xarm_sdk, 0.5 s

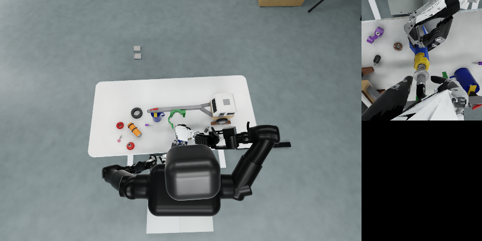R 288 2 195, 27 1 -96, 3 100 1, 30, tips -17 118 199, -17 166 214, -29 117 165, -49 121 160, -70 124 156. L 292 3 77, 94 -24 -23, -26 -97 -3, 32, tips 20 104 206, 21 167 209, 30 114 158, 51 119 153, 72 125 149. Camera 2 26 1207, 35 -1 -94, 0 -100 1
right.set_servo_cartesian([288.0, 2.0, 195.4, 179.1, 15.5, 178.1])
right.set_gripper_position(265)
right.move_thumb(-17.1, 118.5, 199.0)
right.move_index(-17.4, 165.9, 214.3)
right.move_middle(-28.7, 117.2, 164.8)
right.move_ring(-49.4, 121.1, 159.9)
right.move_little(-69.8, 124.1, 155.5)
left.set_servo_cartesian([291.8, 3.3, 77.3, -172.9, -76.4, -21.7])
left.set_gripper_position(269)
left.move_thumb(19.5, 104.2, 206.3)
left.move_index(21.0, 166.6, 209.2)
left.move_middle(30.1, 114.3, 157.5)
left.move_ring(51.0, 119.3, 153.0)
left.move_little(71.7, 124.6, 148.8)

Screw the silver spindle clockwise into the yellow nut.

right.set_servo_cartesian([292.5, 1.2, 197.2, 179.0, 15.9, 198.3])
right.set_gripper_position(317)
right.move_thumb(-17.1, 119.1, 198.8)
left.set_servo_cartesian([291.7, 3.2, 77.5, -172.9, -76.4, -21.8])
left.set_gripper_position(0)
left.move_thumb(19.4, 103.9, 206.3)
left.move_index(21.1, 165.9, 209.2)
left.move_middle(30.1, 114.3, 157.4)
